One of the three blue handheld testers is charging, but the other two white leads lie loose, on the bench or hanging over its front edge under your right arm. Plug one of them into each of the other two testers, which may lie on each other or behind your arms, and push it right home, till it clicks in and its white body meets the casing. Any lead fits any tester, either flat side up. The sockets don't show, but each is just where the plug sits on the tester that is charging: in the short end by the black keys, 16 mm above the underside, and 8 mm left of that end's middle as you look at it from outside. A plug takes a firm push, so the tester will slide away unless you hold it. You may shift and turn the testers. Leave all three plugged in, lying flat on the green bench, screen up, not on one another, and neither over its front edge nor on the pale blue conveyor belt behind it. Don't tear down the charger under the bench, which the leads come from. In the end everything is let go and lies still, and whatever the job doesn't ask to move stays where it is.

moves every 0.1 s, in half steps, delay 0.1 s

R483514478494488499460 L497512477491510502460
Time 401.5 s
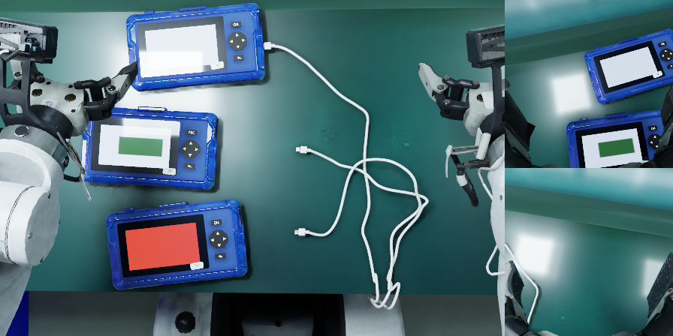C587 R563674290488557581599498516121e582669167 L442672289512560579599498486120e403654169

R466526455489476498460 L492524453482520503460
R473526458490480497460 L484520459486516505473
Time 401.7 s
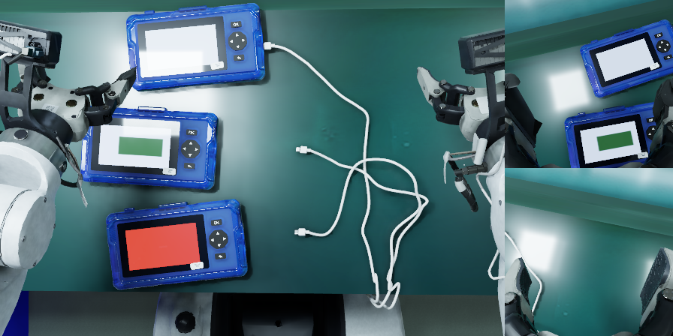C587 R559676286481560577597498525089e583668165 L443675284518565574598497479088e401652168

R474524459490478497460 L486520458486516505492
R465530451488472497460 L488526448482522506500
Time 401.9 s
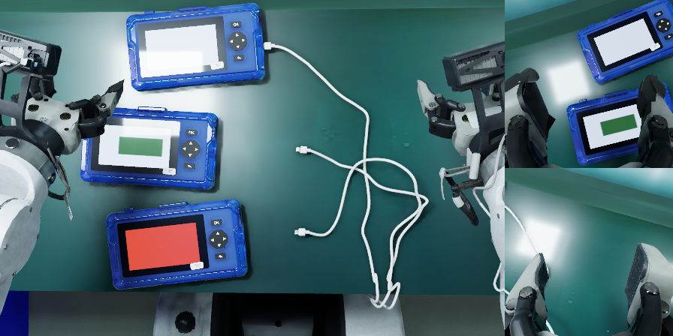C587 R554680281473564572593499536055e586667163 L441678278523570567596497470081e397649165

R476524458491480494463 L487522460486518508500
R473526458491480494479 L486522458486516508500
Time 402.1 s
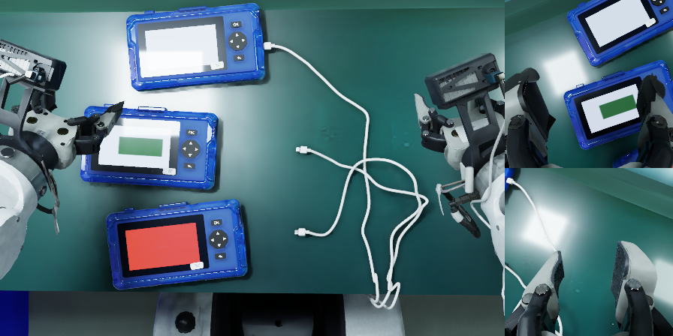C587 R553681278471566569591498541034e587666161 L440680275524573564594498466081e395647164

R461530449488472494491 L488526448483522508500
R470526457489478496500 L487520460486518508500
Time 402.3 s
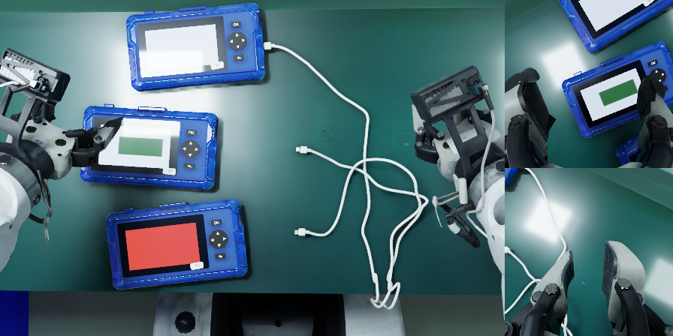C587 R549685273465569563587498550026e589665160 L440682270528578557591498458081e393645162

R471524459491478494500 L486522458487516510500
R464530449490474493500 L487526450484520509500
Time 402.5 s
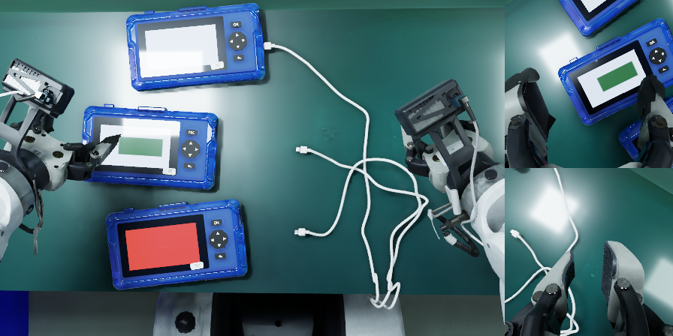C587 R546687269462572558583498556026e591664159 L439685266528581551588499453081e390642161

R467526457491478494500e530486497 L490522457486518508500
R467524457492478493500e534484502 L487522460487518510500
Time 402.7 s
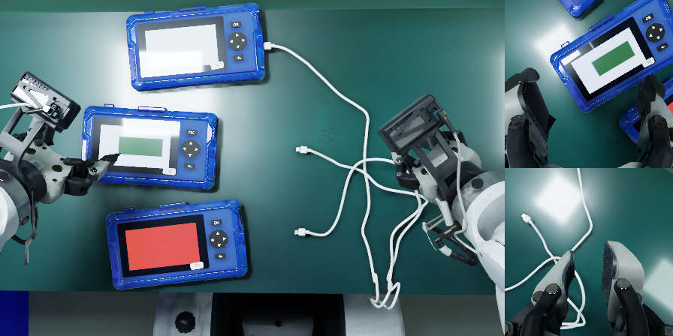C587 R542690264459575552578499563026e594663159 L438687261530584545585499447081e389640161

R465528451491472492500 L487528450484522512500
R469524459494476495500 L487524457487516512500
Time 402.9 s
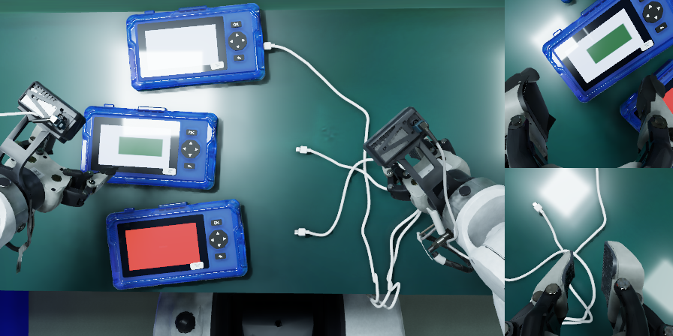C587 R538693259456577546571499570026e596662160 L437690256529588538580499440081e387637160

R471526459492478493500 L489522456488518511500
R465532451491474492500 L492526446487524512500e471456505
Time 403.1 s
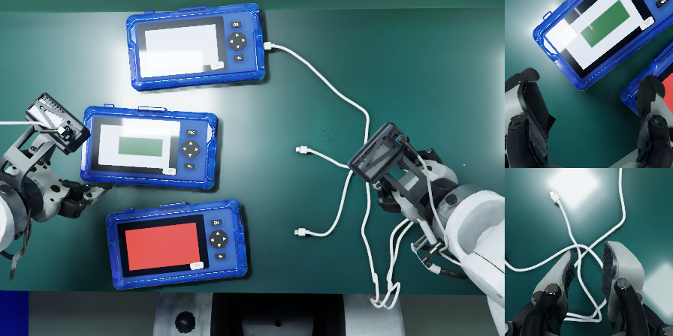C587 R534696253454580539563499577026e598661160 L435693250528591531575500434081e384633160

R469526459492478493500e526488518 L490524457488518511500e472458509
R471524459493478490500e530488523 L490524454487518512500
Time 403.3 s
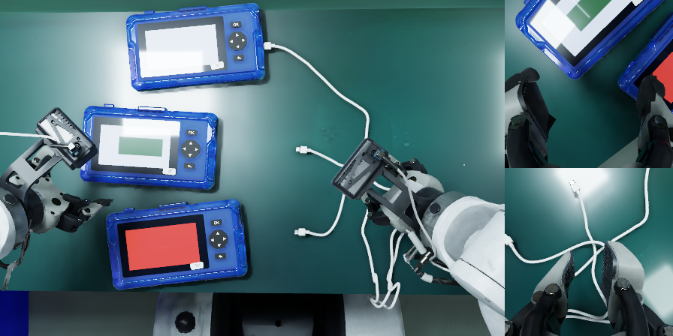C587 R532698250453582534559500581026e600661161 L434694247526593527572500430081e382630161

R466528453494472489500 L492528446487522515500
R471524459494476492500 L493522455490518513500
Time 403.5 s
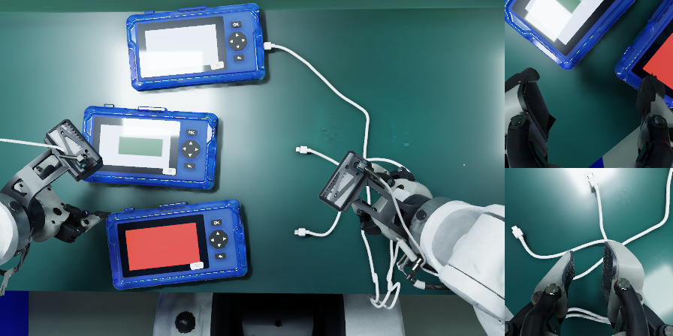C587 R528701245453584528550499586026e601660163 L433697242522595520566501425081e381628161

R471526459496478491500 L495522454488520511500e481466512
R466530453496474488500e510498530 L492528446488524514500e479462516
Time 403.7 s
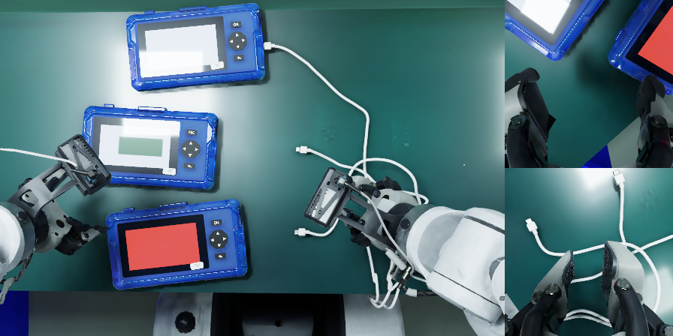C587 R526703241454586523544499590026e602660165 L432699237520597515561500421081e379625162

R469524459494478492500e514496532 L492522456491518514500
R489512483496490495500 L493522455492518513500
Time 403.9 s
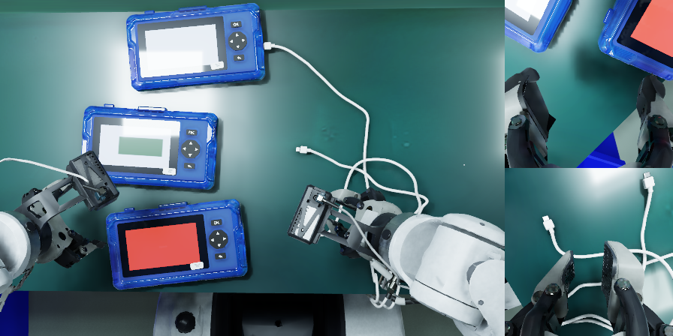C587 R522706236455588517536500593026e602660167 L431702232515598510555500417081e377622163

R499504498 L493522455492520513500
L495522454490518513500e491480514
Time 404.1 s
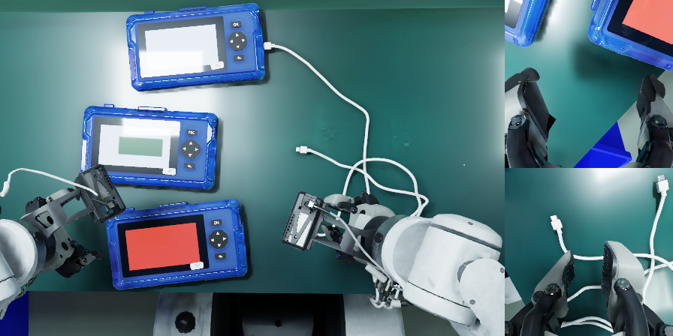C587 R521706236455588516535500594026e603660168 L430704228511599507549501413081e377621164

Re519488515 L498512474495510506500e491480517
Re525486519 L495508481498510507500
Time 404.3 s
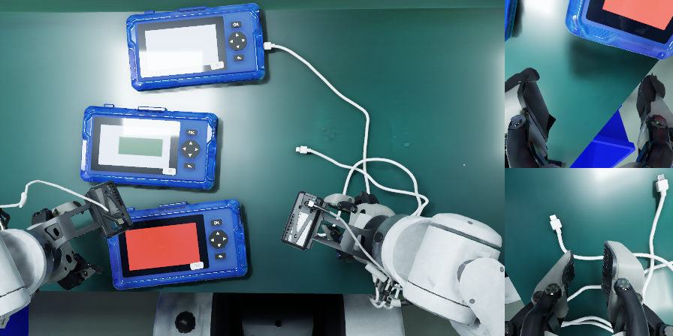C587 R521706236455588516535501594026e604659169 L430706225508600504545500411081e376620165

L496510478496510508500
L500510477496510505500
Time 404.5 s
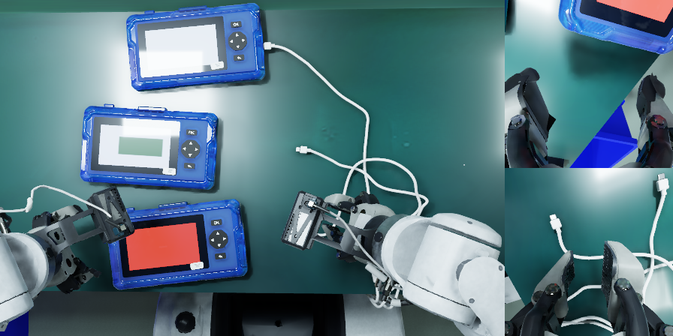C587 R522706236456588516535500594026e605658170 L429707223505600503542500409081e376619166

L501508484498508504500e496490511
Re519486515 L499508483498506504500e494488512
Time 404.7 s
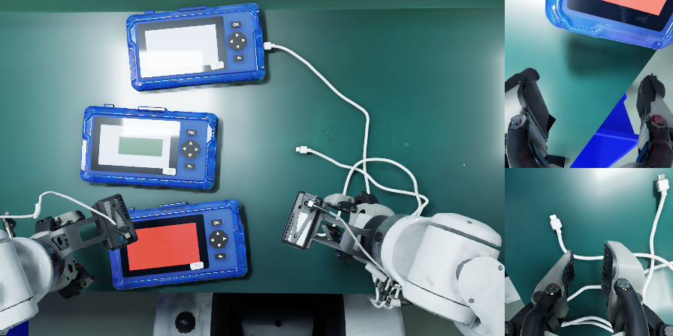C587 R521706236456588516535500594026e606658171 L429708221504600502540500408081e376619166

Re522484519 L498506487499506506500
L500506487498506504500
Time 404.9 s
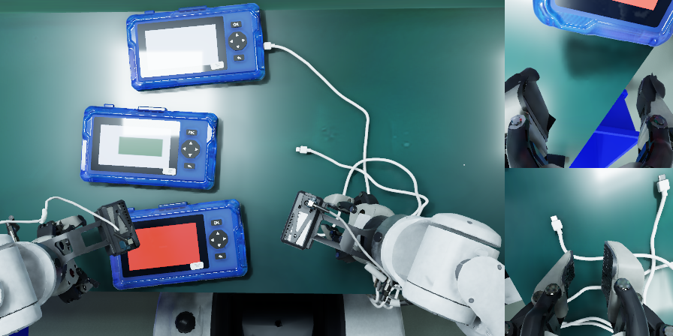C587 R522706236456588516535500594026e607657172 L428708220501600502538501407081e375618167

L500506487498506504500
L500504490e496492511
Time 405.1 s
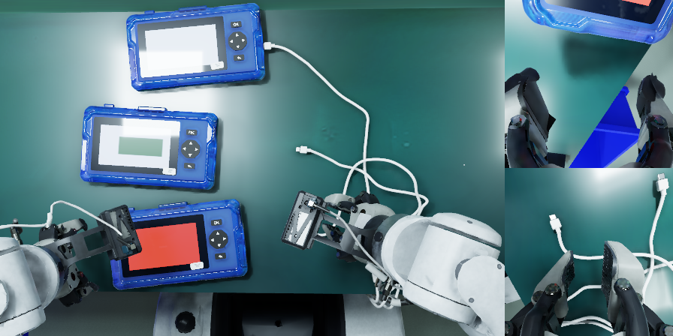C587 R522706236456588516535500594026e607657172 L428709219500600501536501407081e375618167

L502502493e496490511
Re513490510
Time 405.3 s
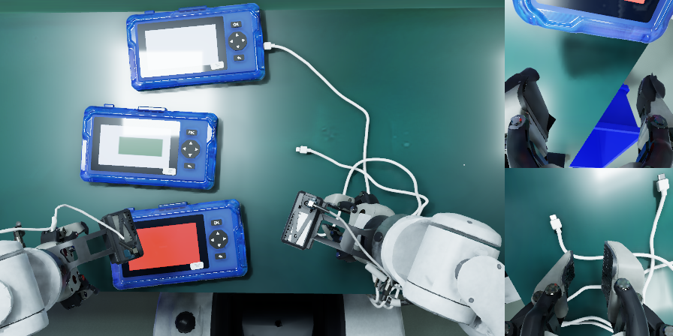C587 R521706236456588516535500594026e608657173 L428709218500600501535501406081e375618168

Re512492509
hold
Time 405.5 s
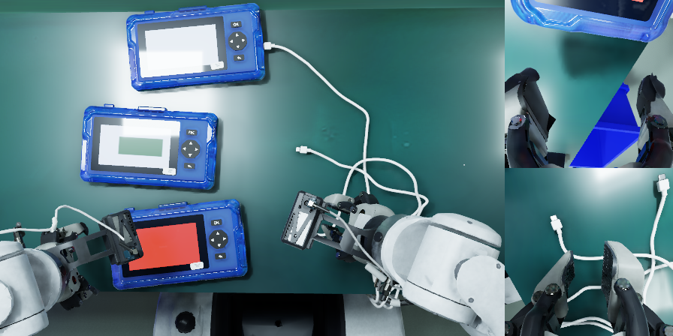C587 R522706236456588516535500594026e608656174 L428709218500600501535501406081e375617168

hold
hold
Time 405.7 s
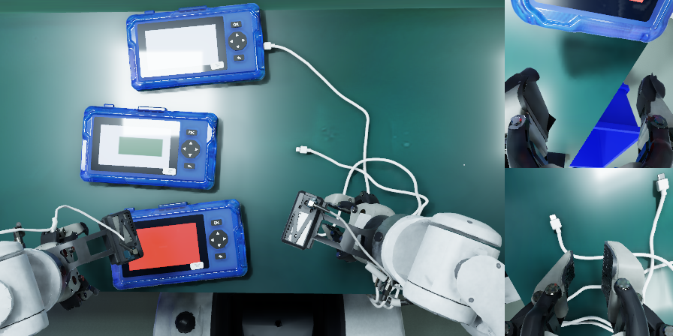C587 R522706236456588516535500594026e608656174 L428709218500600501535501406081e375618168

R489508488500486497500 L504528502
R480514480499474496500 L507554502
R485510487499482496500 L508542497
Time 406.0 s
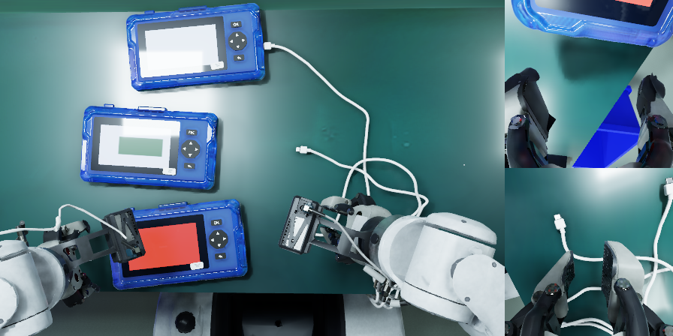C587 R519708233456589511525500597026e608657176 L429715218499600501535501406081e377623167

R483512488499480496500 L518526501497502500500
R478516481499472496500e496500538 L527522509
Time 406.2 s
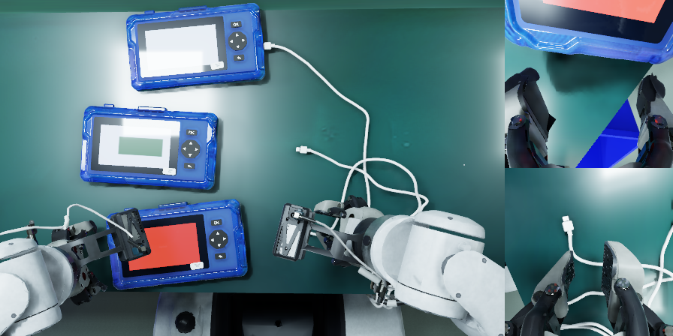C587 R517710231457590507517500599026e607657179 L431718219499600501534501406081e379627167

R482510486499482496500e504494535 L525516506e511526514
R491512492502484496500 L510508503e499500516
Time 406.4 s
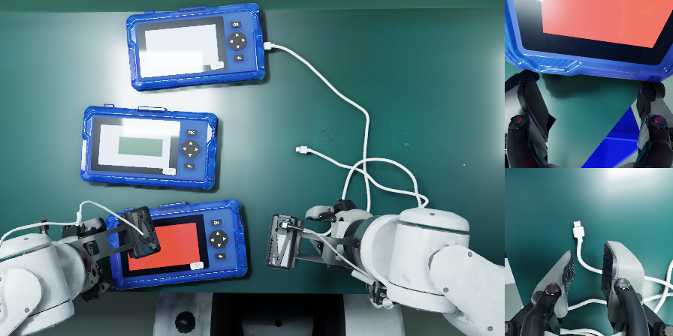C587 R516711230457590504510500599026e607657181 L433719219499600501534501406081e380629168

R490516490500482497500 L504502499
R490518490499484496500 L504500499
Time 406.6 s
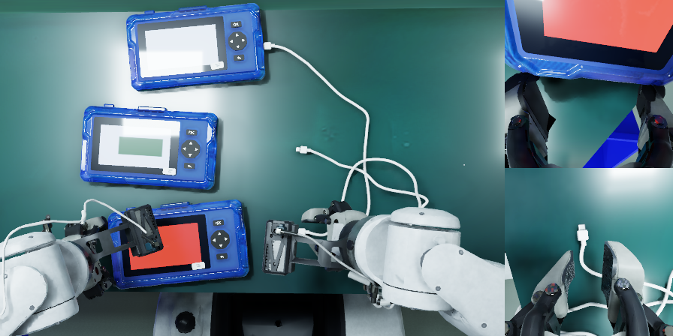C587 R515712229458591502505500600026e606657183 L433719219499600501534501406081e380629169

R492508496500492497500 L504500499
R497508500e508492517
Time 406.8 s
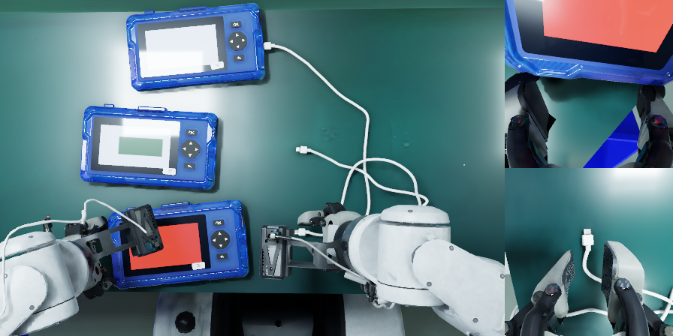C587 R514713228459591501502500600026e606657184 L433719219499600501534501406081e380629169

R500512500e512488516
R503516500 Le494490512
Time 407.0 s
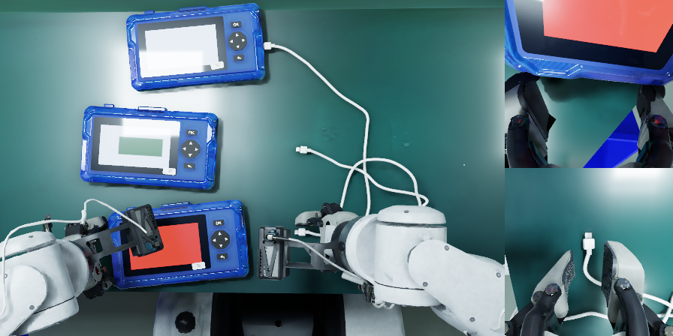C587 R514714228459591501501500600026e606657185 L433719219499600501534501406081e380628169

R500514500 Le492488513
R500514500
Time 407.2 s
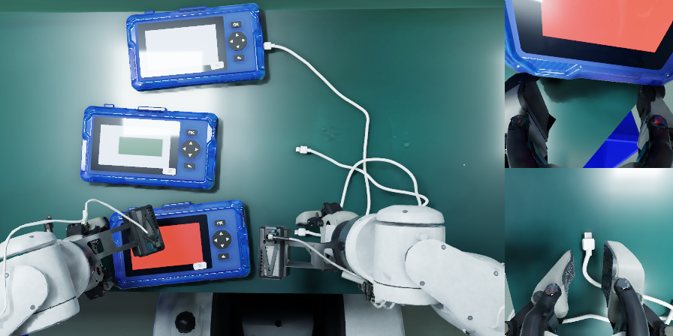C587 R514716228459591501502500600026e606656186 L433719219499600500534500406081e379628170

R499510498
R499504496
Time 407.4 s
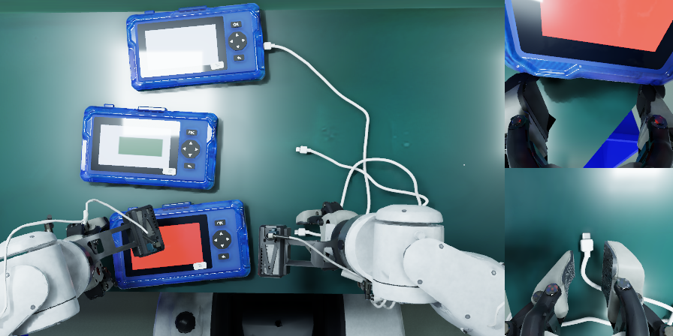C587 R514717229459591501502500600026e606657185 L433719219499600500534500406081e379628170

hold
hold
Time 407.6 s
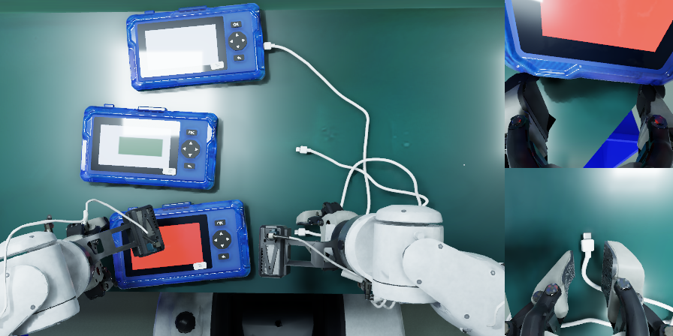C587 R514717228459591501502500600026e606657185 L433719219499600500534500406081e379628170

hold
hold
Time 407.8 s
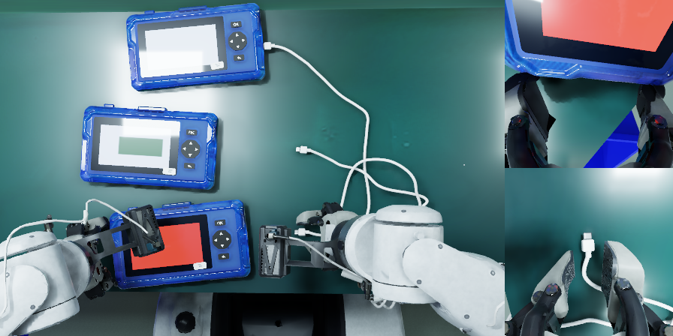C587 R514717228459591501502500600026e606657185 L433719219499600500534500406081e379627171

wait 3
R498502501
R500502503
R501502502500500500474
